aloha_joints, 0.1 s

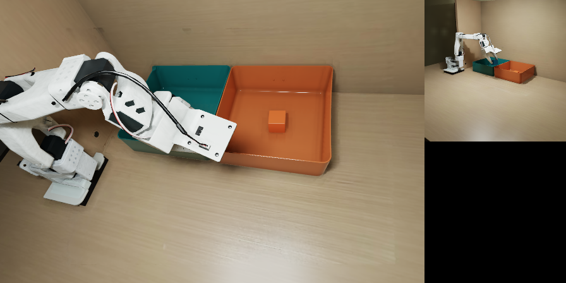R joints -12 7 -6 64 60, 268 64 110, 44 6 -90, -30 -93 -21, 32. Camera 403 -98 396, -33 46 -82, 94 25 -24
[-0.213, 0.116, -0.105, 1.114, 1.042, 0.27]

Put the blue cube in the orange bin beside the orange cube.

[-0.337, 0.412, -0.487, 1.128, 1.142, 0.00]
